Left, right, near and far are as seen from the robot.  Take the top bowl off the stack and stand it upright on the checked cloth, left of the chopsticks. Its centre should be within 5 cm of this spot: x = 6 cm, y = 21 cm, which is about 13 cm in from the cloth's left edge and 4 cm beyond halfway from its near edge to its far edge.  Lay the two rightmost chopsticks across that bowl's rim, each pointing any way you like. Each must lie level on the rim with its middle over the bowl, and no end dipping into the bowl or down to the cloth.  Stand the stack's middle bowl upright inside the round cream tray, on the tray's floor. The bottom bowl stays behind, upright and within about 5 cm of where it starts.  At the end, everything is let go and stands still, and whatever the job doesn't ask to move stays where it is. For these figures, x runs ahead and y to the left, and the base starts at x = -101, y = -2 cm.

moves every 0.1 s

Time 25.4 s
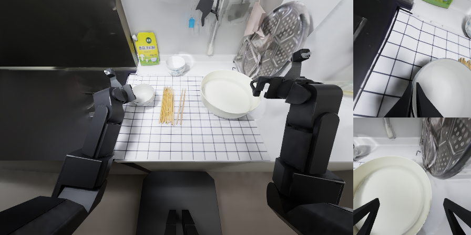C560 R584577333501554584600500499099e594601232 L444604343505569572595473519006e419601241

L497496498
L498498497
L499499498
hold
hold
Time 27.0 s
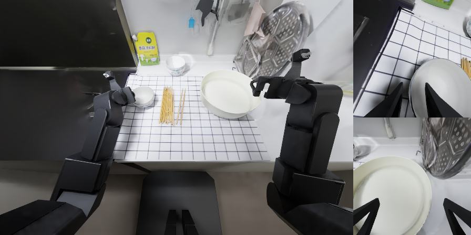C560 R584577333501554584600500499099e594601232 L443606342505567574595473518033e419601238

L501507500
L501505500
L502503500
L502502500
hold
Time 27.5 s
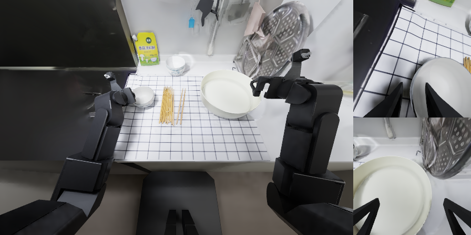C560 R584577333501554584600500499099e594601233 L443608342504568573594473519033e419601239

hold
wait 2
R492501508499500501460 L499488500
R484502515499500501460 L498477500
R467502529499499503460 L501459500503501501483
R454508538497498506469 L506447497505503503483
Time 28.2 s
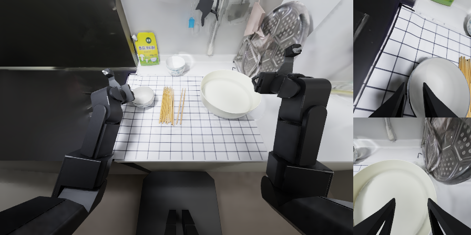C560 R578577340502555584600500498044e590601240 L444602341505571570594473520020e419601241

R444511545496497508485e465501547 L524455484507509508490
R444511547496498508495e464497548 L540467472508513511500
R443511548496498506500 L555479462505516511500
R441511548496498507500 L556483459504516511500
R440512548495498507500 L553481465505515508500
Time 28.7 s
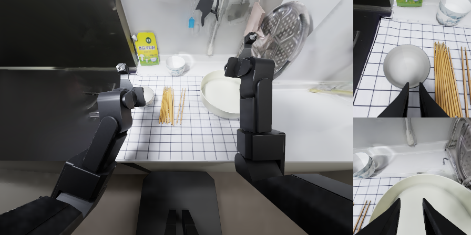C560 R554580362495558581599511499034e573599261 L463590328505567574600492500015e420600242

R442513548495499506500 L548483468505514506500
R441513548495498506500 L534487476503510505500
R440514546494498506500 L524490481502507503500
R440516545494498506500e471472541 L512492490503504501500
R439517545494498505500e474467541 L506494494
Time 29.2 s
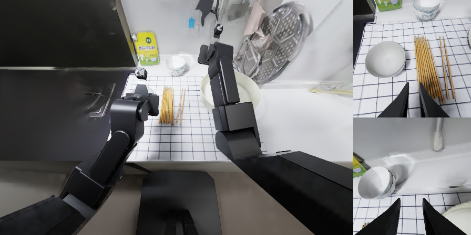C560 R530584385489560579598521498034e556589280 L475587320510565575599500488015e424602243

R445518541494497503500 L502496496
R448517536494498504500 L501496496
R458515525495498504500 L501496496
R468514517495498503500e489475520 L501496496
R484512508496499502500e500485512 L501497497
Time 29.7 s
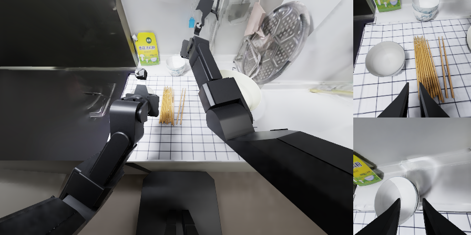C560 R512589399482563575596528499034e548576293 L475586319510565576599499487015e424602242

R493510502498499497500
R501506501
R501505500
R501503500
R501503500
R501503500
R501503500
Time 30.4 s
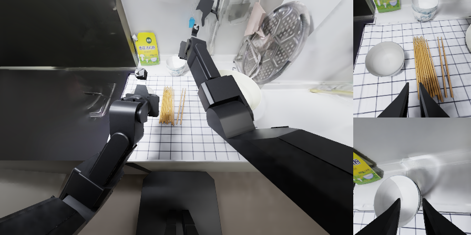C560 R511590399483564575596527499034e548575294 L475586319511564576599499487015e424602242

hold
hold
hold
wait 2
R503507508
R506514515
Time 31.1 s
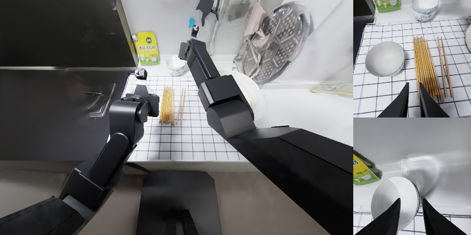C560 R511592401484563576597526500034e548574294 L475586319511564576599499487015e424602242

R506523515
R505526512
R500526505
R497524501e502492505
R494512499e502495504
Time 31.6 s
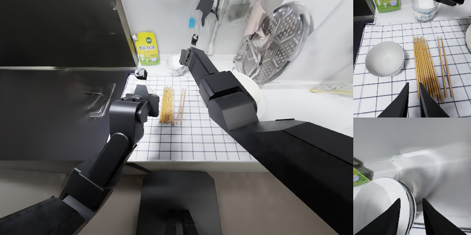C560 R512602405483564575596528498034e548569298 L475586319511564576599499487015e424602242

R498502500
R501496502501499500466
R501495503501499500466
R501495502501500500480
R500497501501500500494
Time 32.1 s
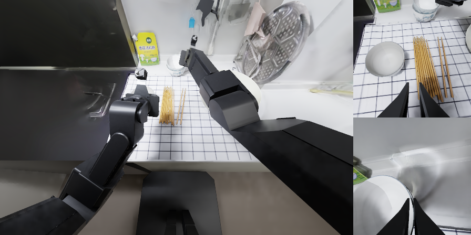C560 R512603405483565574596526499006e549568298 L475586319511564576599499487015e424602242

R498497501501500501494
R498498500500500501494
R498498500
R498498500
R498499500
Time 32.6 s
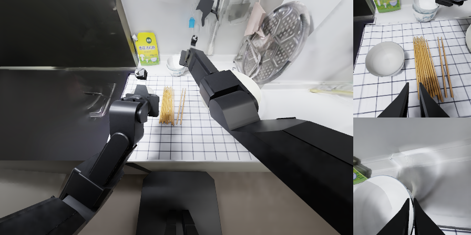C560 R512604405483565574596526499006e549568298 L475586319511564576599499487015e424602242

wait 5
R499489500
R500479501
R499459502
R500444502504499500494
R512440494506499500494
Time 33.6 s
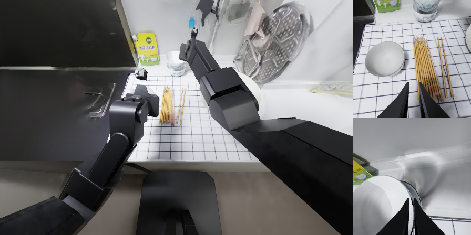C560 R511593403482568571596527498006e551569298 L475586319511564576599499487015e424602242

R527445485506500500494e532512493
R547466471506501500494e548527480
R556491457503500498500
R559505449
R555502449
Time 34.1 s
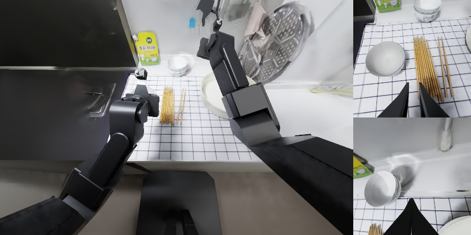C560 R534582387483566573597526499000e569580288 L476586319511564576599499487015e424602242

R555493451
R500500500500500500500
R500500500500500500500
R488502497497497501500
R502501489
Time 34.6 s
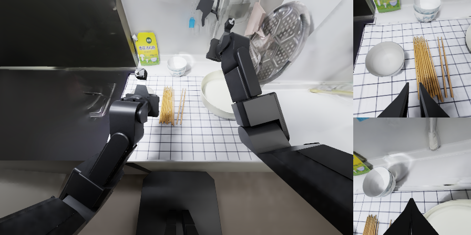C560 R540579381483564575596526500000e576583283 L475586319511564576599499487015e424602242

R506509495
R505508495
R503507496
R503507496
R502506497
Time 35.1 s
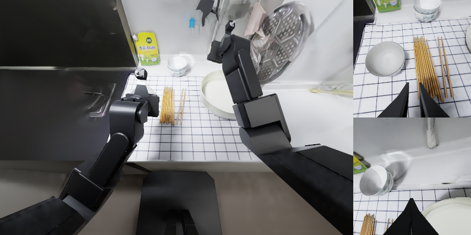C560 R541581380483565574597526499000e577584282 L476586319511564576599499487015e424602242

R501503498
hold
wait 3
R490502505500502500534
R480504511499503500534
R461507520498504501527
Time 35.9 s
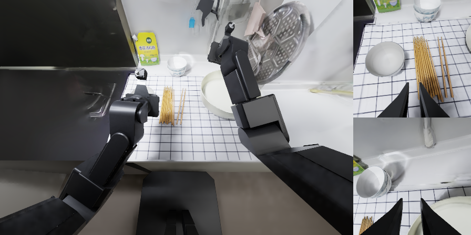C560 R541582381486565575597526496027e576584282 L476586319511564576599499487015e424602242

R443509527497505501507
R440511528497504501500
R443516526497503500500
R461519519496504500500
R471518514496503499500
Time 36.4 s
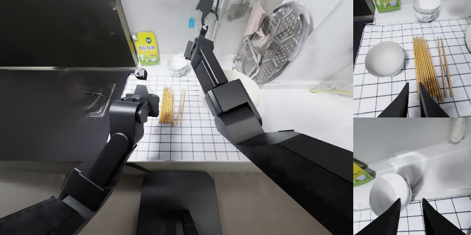C560 R518588393491567574595528487033e555577292 L475586319511564576599499487015e424602242

R484511508e491487510
R491507504e500490508
R496500503
R505498504
R504497504
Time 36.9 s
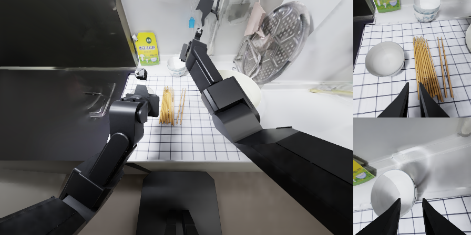C560 R514592394491568573595528486033e553575294 L476586319511564576599499487015e424602242

R502497504
R502496504
R502497504
R501497503
hold
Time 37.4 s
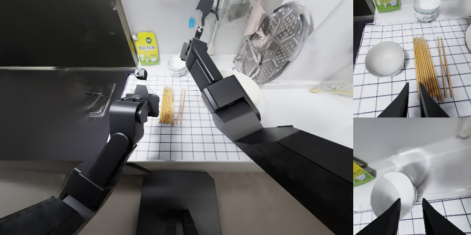C560 R515591394491568573595528486033e553574294 L476586319511564576599499487015e424602242

hold
hold
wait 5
R500507509
R501515518
R500525517
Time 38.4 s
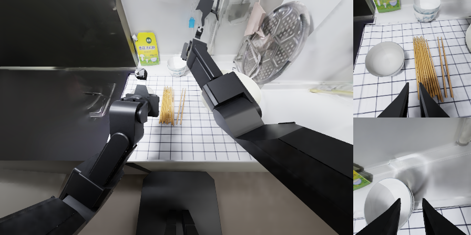C560 R517593400494566575596525486033e553572296 L476586319511564576599499487015e424602242

R496529513497500501500
R488530504497499502500
R486526499497499502500
R488516497497500502500e496496502
R491507497498500502500e498496502
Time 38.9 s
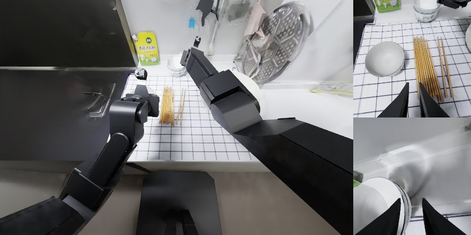C560 R515604402493568573595526485033e550569298 L476586319511564576599499487015e424602242

R494498499500498500467
R496497500500499501467
R496498500501500501480
R496498500501499501494
R496498500500499501494
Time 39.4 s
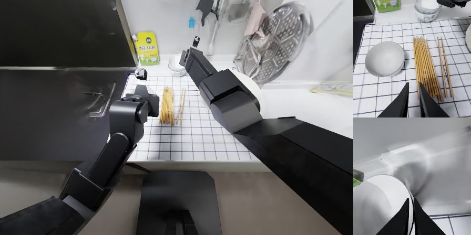C560 R515604402493568573595526485007e550568299 L476586319511564576599499487015e424602242

R498500499500500501494
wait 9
R499489500
R499479500
R499462501
R501450502
R515446496504500499494
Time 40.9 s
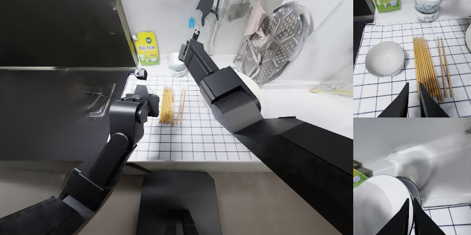C560 R513594399491571570595527485007e553569298 L475586319511564576599499487015e424602242

R529445490505500499494
R546463476505500499494e552515487
R555486462e559525476
R559500454
R557497455
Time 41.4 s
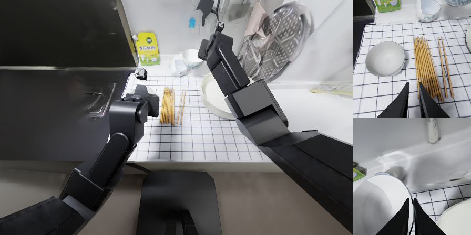C560 R536584383492570571595526485007e575576289 L476586319511564576599499487015e424602242

R553488457503499500494
R555484458504500500494
R559488457503501500494
R558494455
R550504462
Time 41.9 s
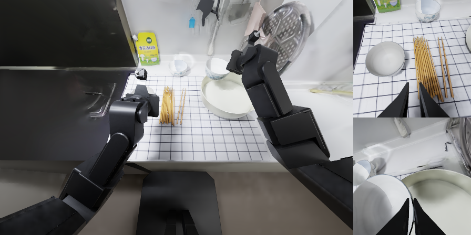C560 R562582362492569572595526486007e598583270 L476586319511564576599499487015e424602242

R543510469
R529517479
R520519485
R510510494
R507501498
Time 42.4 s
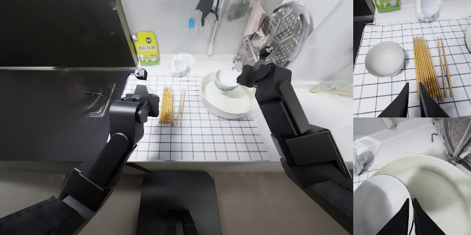C560 R571590354492569572595526486007e606586257 L476586319511564576599499487015e424602242

R506497501
R506496501
R506497501
R504497501
R502498501
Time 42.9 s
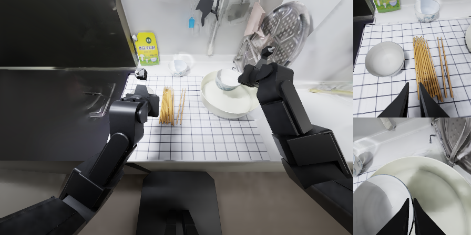C560 R572589354492569572595526486007e606586256 L476586319511564576599499487015e424602242

hold
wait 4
R500510501
R500521501
R502534499
R501545496496501501494
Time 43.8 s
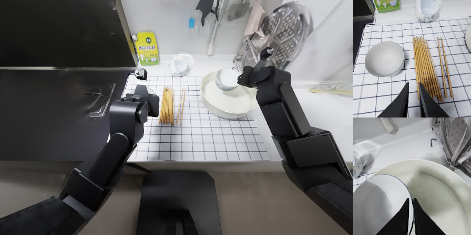C560 R573592355492565576596526488007e606587255 L476586319511564576599499487015e424602242

R500539496495501501494
R497528496496501501494
R495517498
R494513497497500502494
R495513497497500502528
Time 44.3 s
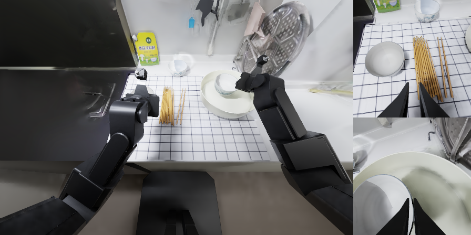C560 R573597355493566575596525487009e606588253 L476586319511564576599499487015e424602242

R495513497497500501528
R496513497497501501522
R495514497497500501505
R496513497
R499510497
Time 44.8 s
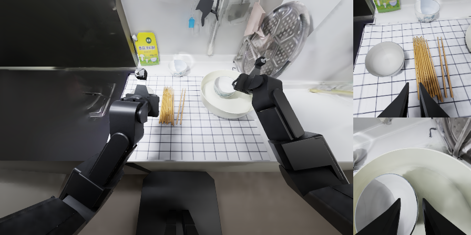C560 R573599355492567574596526486033e605589252 L476586319511564576599499487015e424602242

R499506498
R499502499
hold
hold
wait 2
R501487500 L510505508498500500500
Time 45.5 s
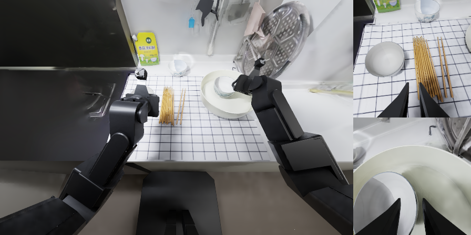C560 R573601354492569572595526486033e605589252 L476586319511564576599499487015e426602243

R503472500 L520510515
R508456490505499497500 L538519528495500501500
R512440482510497493500 L549528535492501501500
R518448457512494488500 L551536537492501501500
R520463439512492485500 L546543534492501502500e543500519
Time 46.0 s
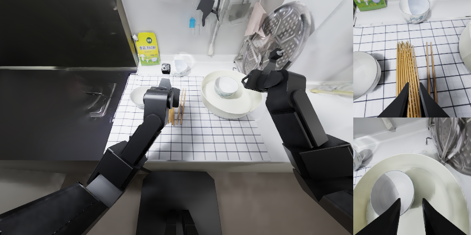C560 R577587343495565576598519491033e613584246 L494594333511568572599498486015e441603253

R517476430510491484500 L535550524491501503500e532501510
R513472438511491485500 L528550519491500502500
R509471455510493489500e522481453 L514542511494500502500
R506478467507495492500e514485465 L507537504496500501500
R502483485505498497500 L504526499
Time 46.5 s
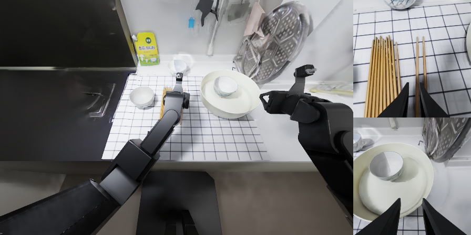C560 R583581320498557582600502501033e625577221 L502611340510573568599499486015e449604255

R500489493502498498500 L502521496497500501500
R500489500503499498500 L502513497e496499502
R501489500503499498500 L503508498e496498504
R500490500 L502505499
R499491499 L497503502
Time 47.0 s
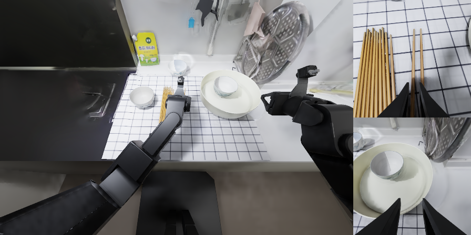C560 R583580319498557582600501502033e625577220 L504614339511574567599498486015e449604254

R500492500 L497504502
R499495500 L498504501
R501497501 L499504501
L500502500
hold
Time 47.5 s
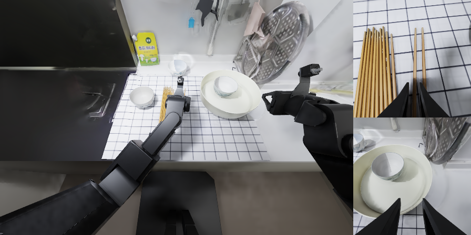C560 R583578319498556583600500502033e626576220 L504615339510574566599499486015e449604255

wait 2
L499502500
L498504501
L498505500
L498506500
L499504499
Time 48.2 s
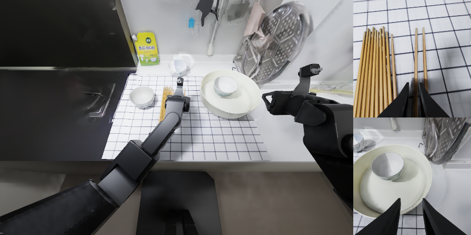C560 R583578319498556583600500502033e626576220 L503616340510574567599499486015e448604255

L499504499e496499502
L499502499e496499502
hold
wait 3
L502501500
L503501499
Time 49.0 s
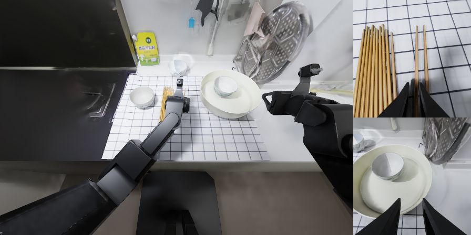C560 R583578319498556583600500502033e626576220 L503617340510574566599499486015e447603255

L503505499
L502508499
L502509498
L502508497
L502506496e497499502
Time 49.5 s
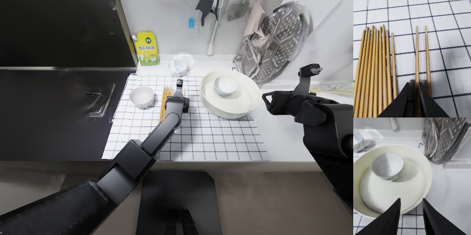C560 R583578319498556583600500502033e626576220 L503619340510574567599500486015e447603255

L502506496e497499502
L502504497
L498502500
L498501500500500500485
L499501500500500500485
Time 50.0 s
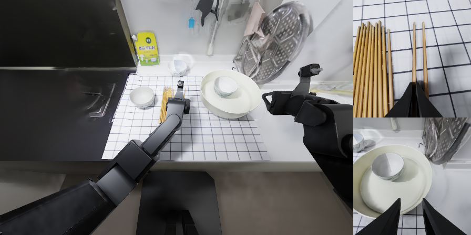C560 R583578319498556583600500502033e626576220 L504619339510574567599499486006e447603256

L499502500499500500494
L500501500499500500495
L500501500500500500495
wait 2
L498491500
L497481500
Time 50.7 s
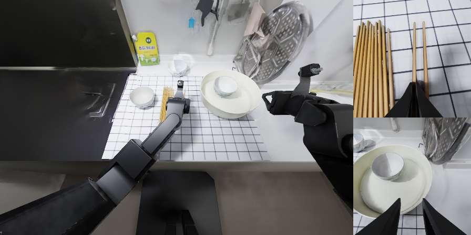C560 R583578319498556583600500502033e626576220 L504619339510576565599499486006e446603257

L492463501
L489448502503500499495
L472443507506499498495
L457449508506498498495
L438464505504497499495
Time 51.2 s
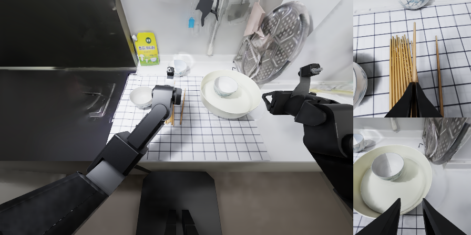C560 R583578319498556583600500502033e626576220 L490604340509577564599500487006e436599261

L435469506504497499495
L438472505504497499495
L442476505504497499495
L449487503504497499495
L454498502504498499495
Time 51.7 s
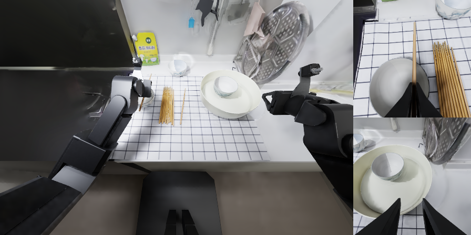C560 R583578319498556583600500502033e626576220 L462597343507575566600499491006e416593257

L466507498
L473509497500498500495e479493486
L487505499e488495494
L494505499
L502505498
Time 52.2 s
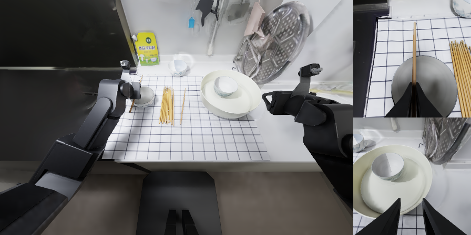C560 R583578319498556583600500502033e626576220 L452600343505574567600499493006e408591252

L504504497
L504503497
L504502498
L504502498
L504502498
L503502498
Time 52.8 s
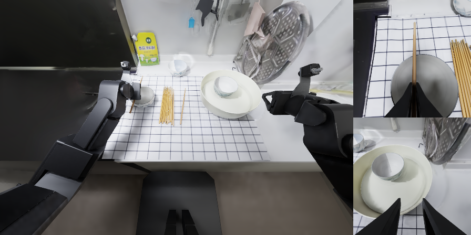C560 R583578319498556583600500502033e626576220 L452600343505574567600500493006e408591251

L502501499
L502500499
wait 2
L502499500
L501499500
L501498500
L501498500
L501503501
L502508501501500500495
L501510500
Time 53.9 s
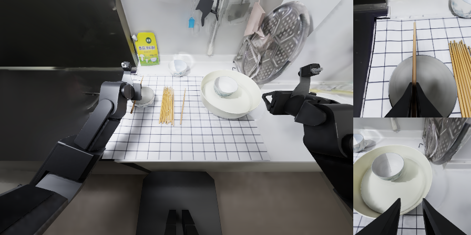C560 R583578319498556583600500502033e626576220 L453601343506573568600499492006e409592251

L499513499
L497508500
L498505500
L499503500500500501514
L498503501500500501511
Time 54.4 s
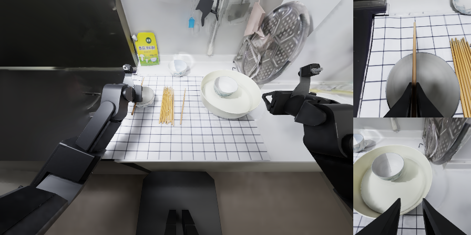C560 R583578319498556583600500502033e626576220 L453603342506573568600499492011e409592250

L498503500499500501509
L498503500
hold
hold
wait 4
L499487499
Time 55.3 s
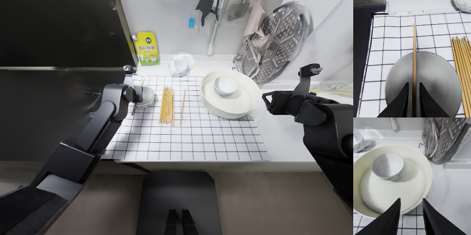C560 R583578319498556583600500502033e626576220 L453604342506575566600500492015e410592251

L500474498
L521465500503501499506
L542462503506502499506
L568477500504504498500
L580489497502505497500
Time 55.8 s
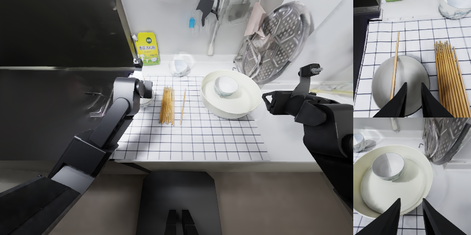C560 R583578319498556583600500502033e626576220 L468596341504575567600502492020e419594258

L579498497501505497500e552509524
L572504499501503498500e551507520
L562516499
L558525498499503499500
L545532498
